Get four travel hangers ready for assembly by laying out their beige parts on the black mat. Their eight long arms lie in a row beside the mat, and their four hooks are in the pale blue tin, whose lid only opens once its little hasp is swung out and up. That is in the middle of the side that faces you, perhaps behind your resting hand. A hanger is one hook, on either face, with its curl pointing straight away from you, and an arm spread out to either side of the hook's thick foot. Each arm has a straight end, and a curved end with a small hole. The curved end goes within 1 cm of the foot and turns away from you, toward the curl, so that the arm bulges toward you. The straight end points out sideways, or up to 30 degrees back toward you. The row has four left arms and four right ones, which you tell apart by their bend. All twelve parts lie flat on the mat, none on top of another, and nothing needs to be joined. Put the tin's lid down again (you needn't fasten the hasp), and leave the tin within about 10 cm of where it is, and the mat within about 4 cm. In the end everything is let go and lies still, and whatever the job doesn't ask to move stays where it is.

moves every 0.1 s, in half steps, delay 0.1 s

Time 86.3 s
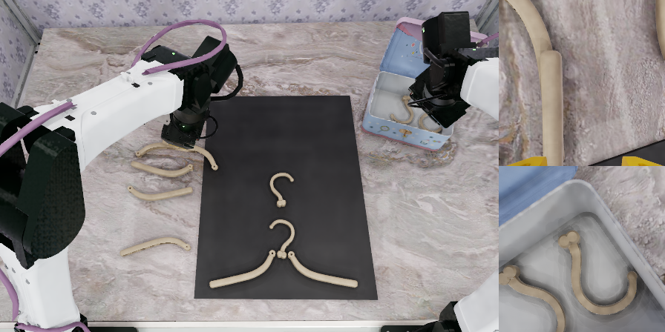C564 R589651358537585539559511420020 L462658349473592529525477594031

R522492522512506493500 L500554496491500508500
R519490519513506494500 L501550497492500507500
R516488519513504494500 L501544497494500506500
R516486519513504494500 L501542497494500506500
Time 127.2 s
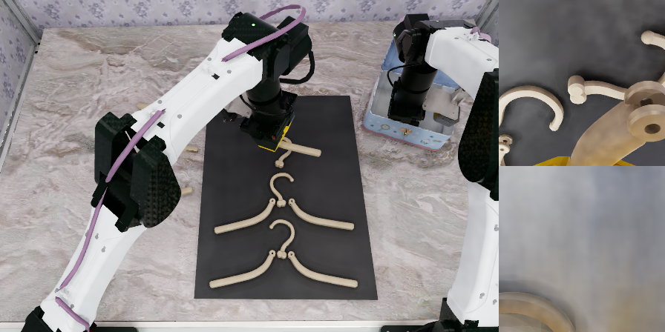C564 R579673362514599501471505404020 L509656339518598490548500587012

L500506500
L499506498
L499504498
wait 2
L510504494502498499490
L522504487502496496490
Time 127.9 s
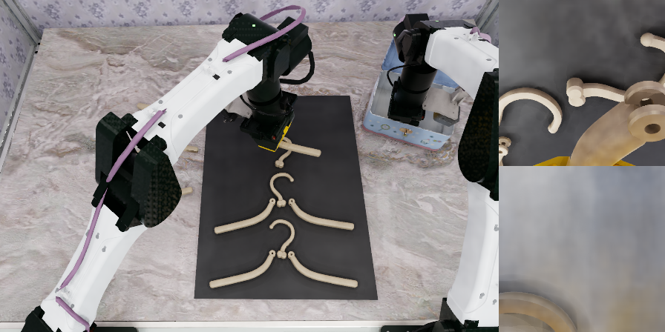C564 R580673362514599501471505404020 L509656340518598490548500587012

L547510474505492492490
L565502465510488489490
L576482464514488485490
L571468474517488482490
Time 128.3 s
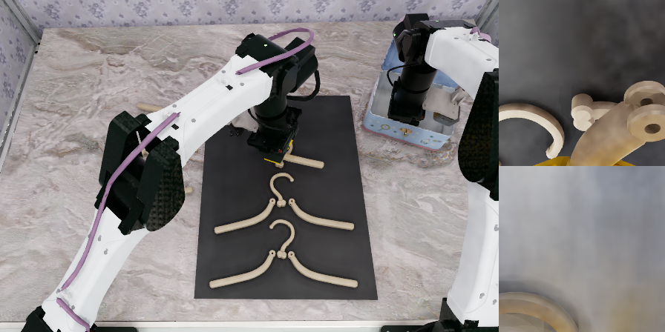C564 R580673362514599501471505404020 L514666334516598488546503589012

L555462490517488482490
L540468497513488487490
L531476498511488491490
L523478496509490492490
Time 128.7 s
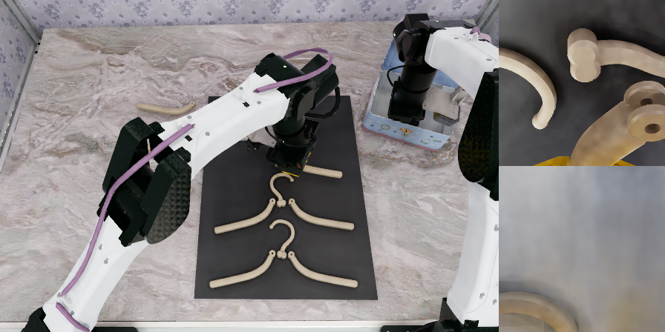C564 R580673362514599501471505404020 L521667332521597492543498590012

L517484490507494496490
L513482490505496497490
L511478496505496497490
L507484496
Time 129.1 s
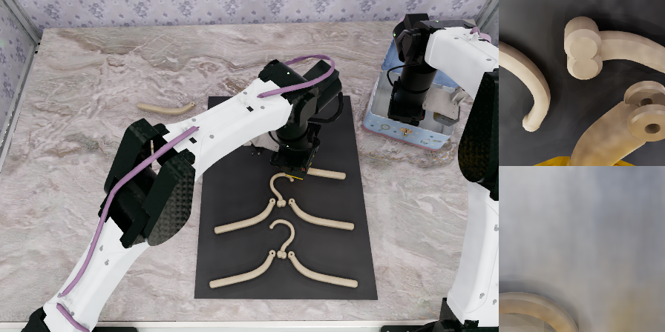C564 R580673362514599501471505404020 L523669331522597493541498591012

L504490495503498501490
L503490493
L503488493
L503488493
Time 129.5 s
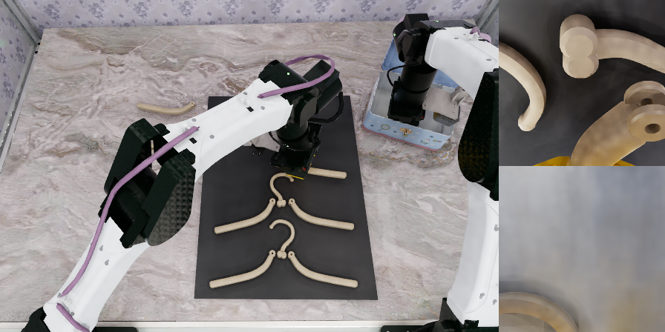C564 R580673362514599501471505404020 L523669332522597493540497591012

L503488493
L503488493
L503488493
L503488493
L501488497
L497490499
L497490502
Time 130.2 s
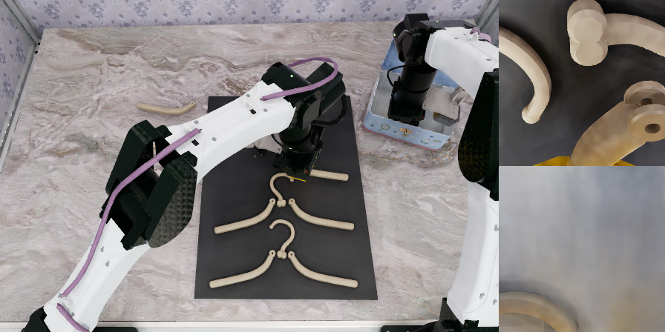C564 R580673362514599501471505404020 L524669331522597493540497591012

L497490502
L498490501
L498490501
L498490501
L498490501
L498490501
L497492499
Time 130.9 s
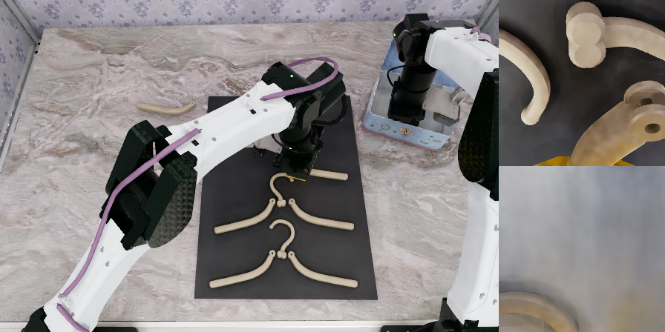C564 R580673362514599501471505404020 L524669331522597494540497592012

L497494499
hold
L496504498
L496506498
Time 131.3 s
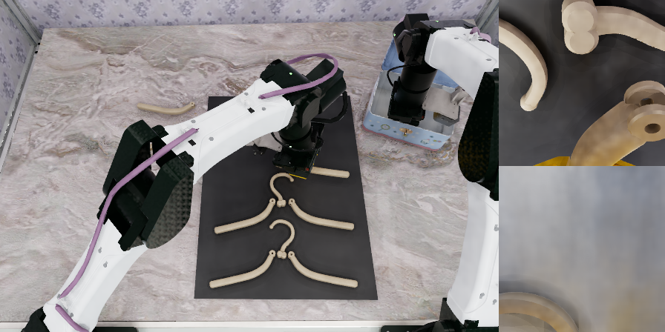C564 R580673362514599501471505404020 L524667331523597495540495592012

L498506497
L498506497
L498506497
L499504498
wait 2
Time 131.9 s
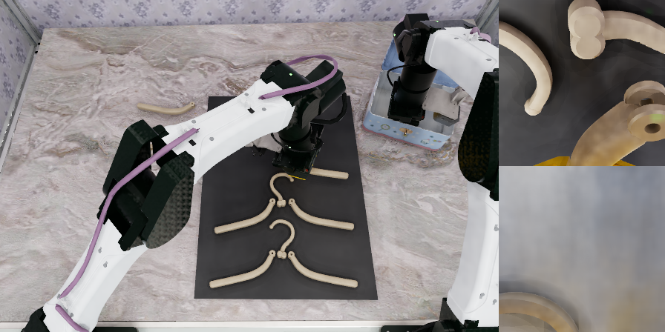C564 R580673362514599501471505404020 L523668331522597494540496592012

hold
hold
R500500500498500501480 L500512500498500501490
R500500500498500501480 L499524498497500502490
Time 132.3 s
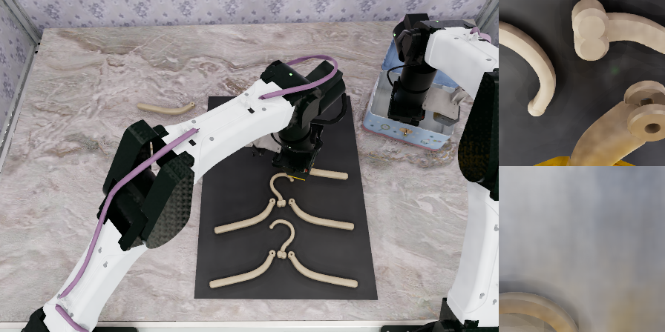C564 R580673362514599501471505404014 L523668330522597494540497592012

R499486503503500501493 L498530497495500503490
R500472507507500500493 L498536497495500503490
R496442509514500501493 L497540495494500506490
R495414510522500501493 L497544495494500506490
R493398511526500501493 L497546495492500507490
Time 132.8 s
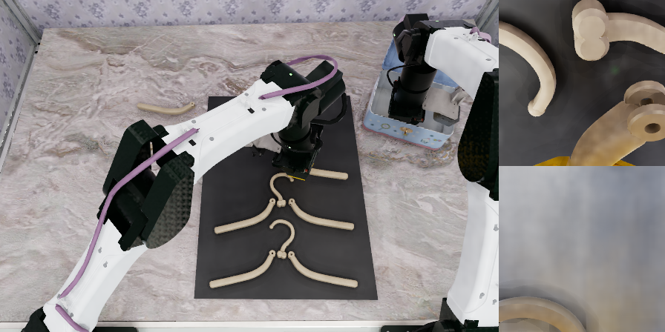C564 R580673363515599501471506404008 L523668330522597494540497592012

R488370507532498502493 L498536497495500503514
R484346505536498502493 L499524498497500502513
R480338502536498502493 L502514499498500501511
R462348502535494504493 L503502501499500498500
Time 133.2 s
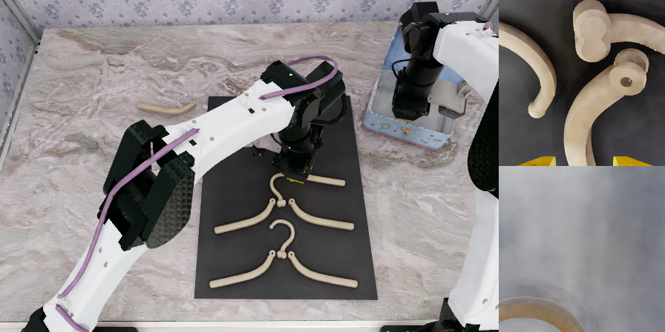C564 R579663364514598512472515405008 L523668330521598494540497592024

R444364501529488506493 L504490502501500497500
R447388497525488506493 L504488502
R433412501520482509493 L499468505505498497500
R422424507516478511493 L493448509509496495500
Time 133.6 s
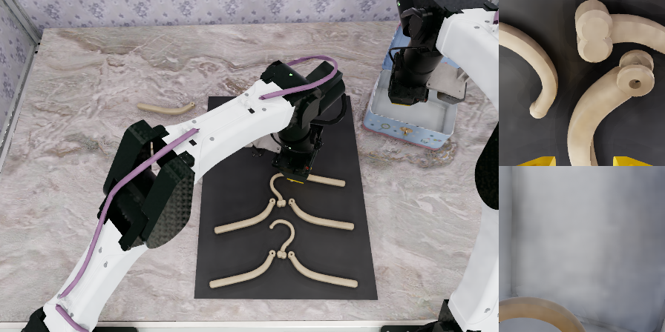C564 R571652366513597522478524406008 L523668330521598494540497592024

R410428514515474514493 L489430513513494494500
R397432520515468517493 L464428517513490502500
R393446520511464519493 L438444521511484510500
R395468516505464520493 L417466522506478517500
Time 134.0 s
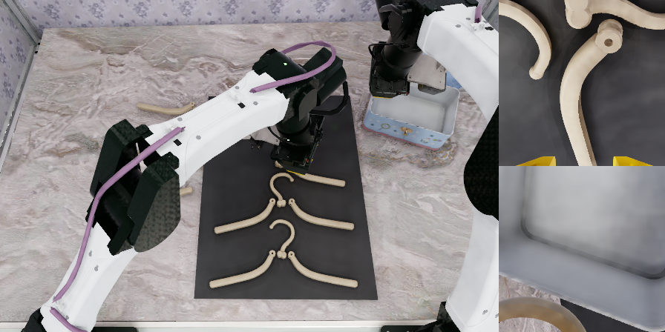C564 R561649368508596528487529405008 L522659332524597500538491592024

R422476507503472517493 L433486517503482517500
R424476506503472517493 L430498519503482517500
R419472509504470519493 L423502519505482516500
R403474517505466520493 L407502521506480517500
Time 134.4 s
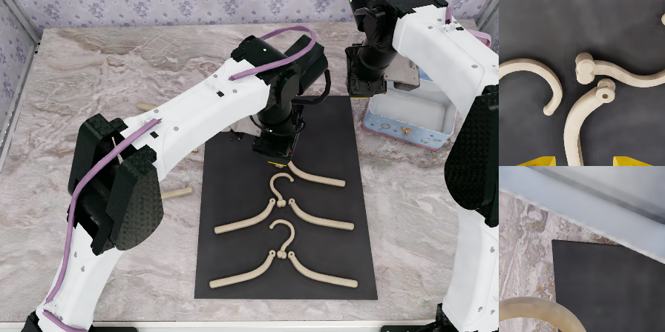C564 R549652371500596527499527404008 L510657334515599502530494595024

R417472510506472517493 L429496526509484511500
R418476507503472517493 L433494533512484509500
R417476510504470519493 L432500531511484510500
R407480516504466519493 L422506533512482512500
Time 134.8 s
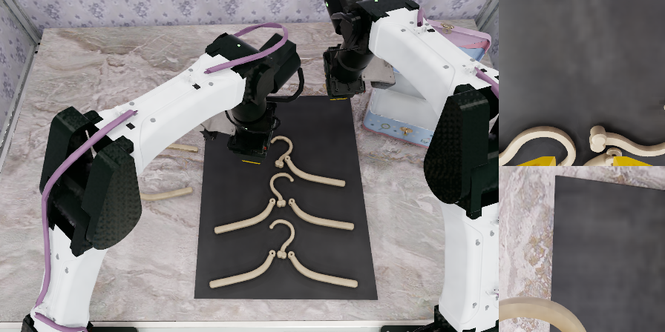C564 R539655372494597525509526404008 L499657336507600503524495597024

R421478505503472517493 L440502536511486507500
R421476505501472518493 L437502538514486508500
R424472506501472518493 L435502539514486508500
R417472513502470520493 L420504538514484512500
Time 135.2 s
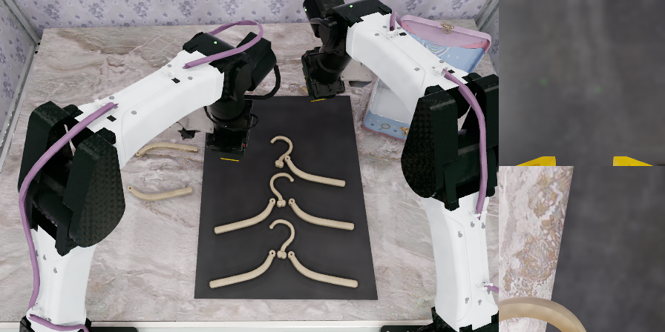C564 R529660376488596525519527406008 L487658339501600504516496599024

R432472496499474517493 L438502537514486508500
R445470486497478514493 L437502538513486511506
R457464484496482512493 L434504537513486511506
R461460489498484513493 L420506538513484513500
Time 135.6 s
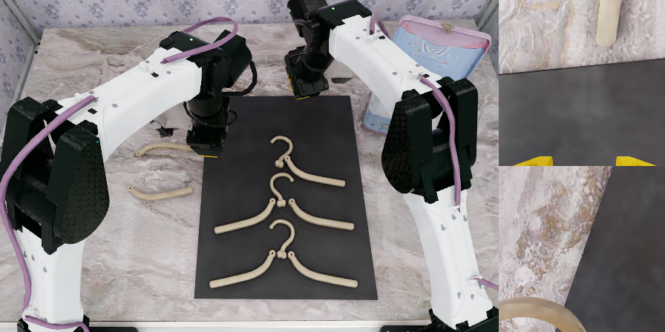C564 R521663378483596524527528408008 L476659342495600506509495599028

R467458487498486513493 L432502534512488512500
R473460482503460505493 L430502535512488512500
R477456481510434497493 L430502535512488512500
R479454485516414492493 L418506535511486514500
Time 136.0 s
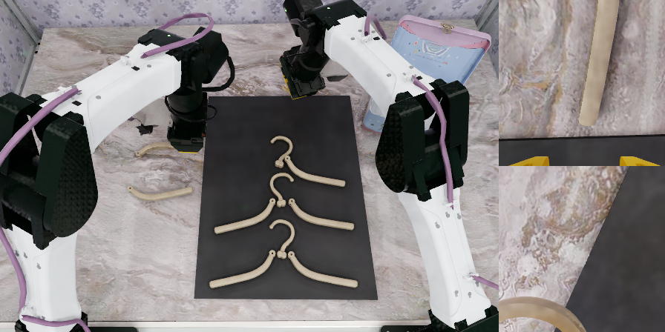C564 R520663379481596522536528411008 L465661345488599506501494600029

R479454485516426495493 L431502532510490513500
R479456485518410491493 L433516529507492515500
R479456485522394487493 L434528526502494515500
R479456485521400488493 L442534521499496514500
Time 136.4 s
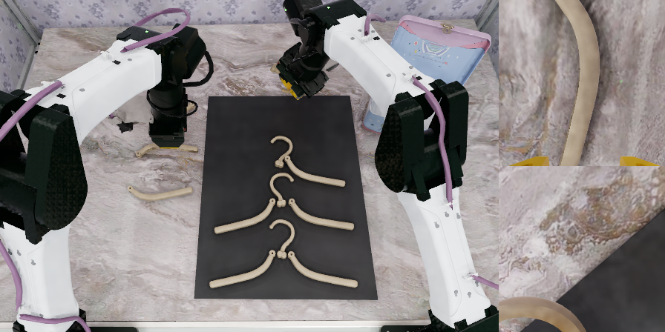C564 R520663379481596522568529432008 L454661349482598506493492599029

R479456485524384486493 L453548514495498515500
R480454486528368481493 L468562505491500512500
R479454489533352478493 L482562501490502511500
R479454489534342475493 L487554501492504510500
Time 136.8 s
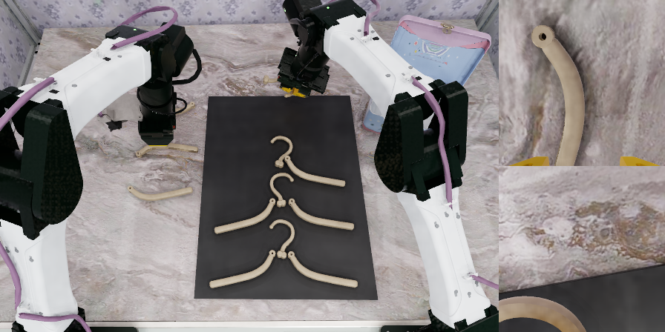C564 R520663378481596521595523480008 L449663350478598505490493599029

R479454489536338474493 L489542504495504508500
R479454489536336474493 L489536504497504507500
R478454487537334473493 L489536504497504507500
R479454489537334473493 L489536504497504507500
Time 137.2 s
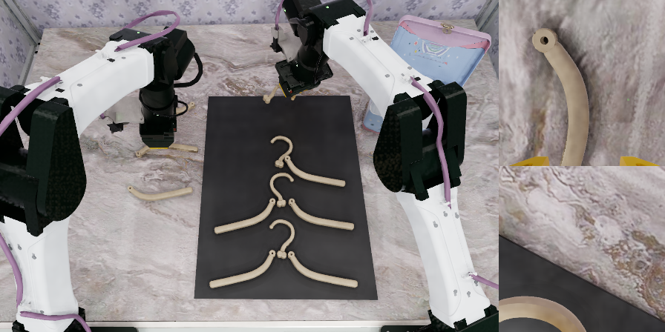C564 R520663378482596520580503560008 L448665350477597504490494599029

R480470486525378483493 L490532503497502507500
R482482485512422493493 L492522502
R484492484502458499493 L497508502
R485492483497476502493
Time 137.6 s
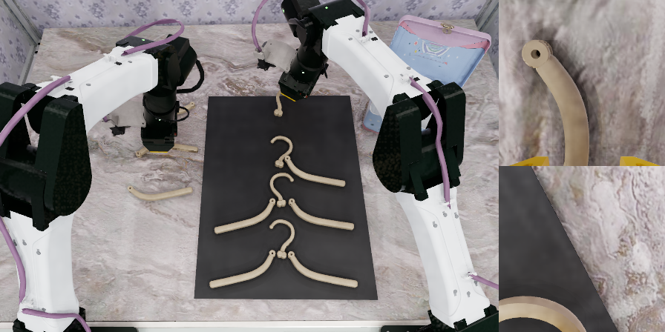C564 R520664378482597519545490589008 L447669350475597503491495599029

R485488483496484505493
R483478487498488508493
R482470490498492508493
R481474488498494508493
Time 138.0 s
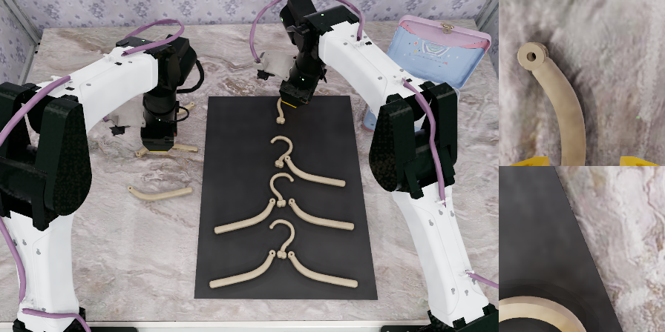C564 R520669378484597516540491591008 L447669350474597503491495599029

R481478488498494508493
R483478487498494508493
R483474487498494508493
R483476487496494509493
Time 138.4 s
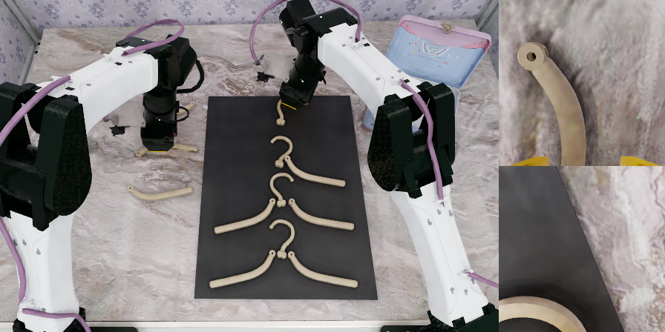C564 R520670377484598515539492592008 L447669350474597503491495599029

R484476484495494508493
R483472487496494509493
R482472490498494508493
R481472488498494508493
R482472490498496508493
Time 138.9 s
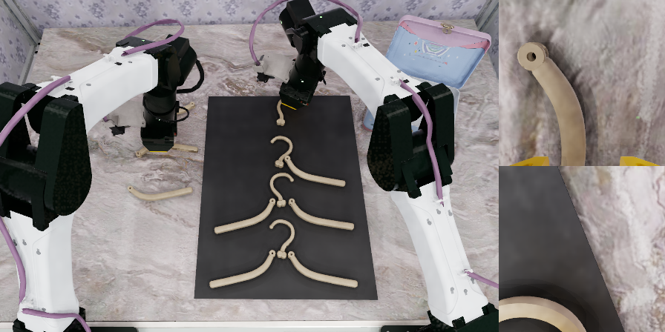C564 R520671377484598515539493592008 L447669350474597503491495599029

R485474490498496508493
R488476496500498507493
R495482499
R498484501
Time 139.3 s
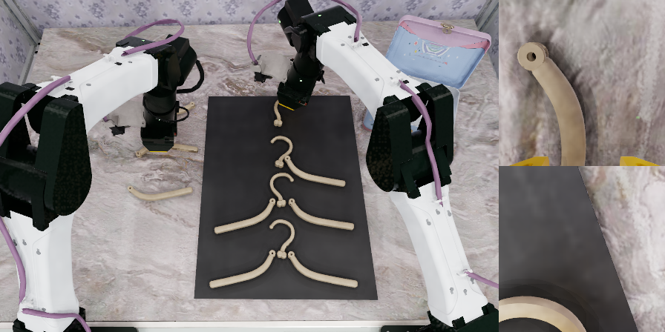C564 R518669376481597513537495593008 L447669350474597503491495599029

R499484503
R500486504
R500488504
R500488504
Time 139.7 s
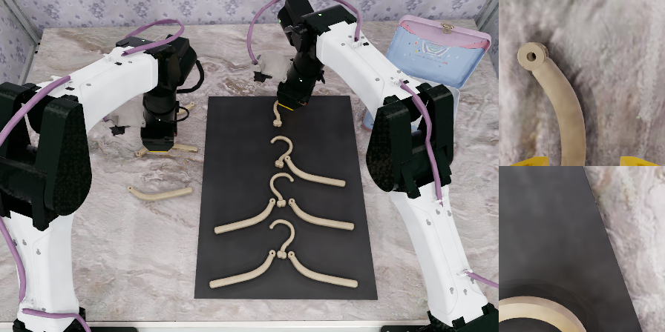C564 R518669376480597512537496593008 L447669350474597503491495599029

R500488504
R502490503
R501490502
R501492502
R501492502
R501492502
R501492502
R501494502
